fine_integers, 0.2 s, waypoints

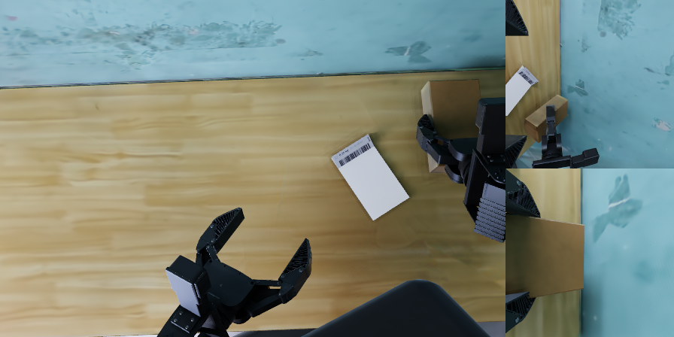R 333 -377 47, 67 -24 -70, -34 -94 0, 82. L 270 -27 191, 52 -81 -28, -71 -59 38, 108. Camera 168 57 1073, 20 -8 -98, -37 -93 0
33307,-37732,4686,27422,-4840,11411,8221,26953,-2700,19055,19446,-5924,11626,10800

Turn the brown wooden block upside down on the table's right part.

33279,-38028,4101,27420,-4897,11416,6010,26944,-2700,19062,19438,-5927,11632,10772
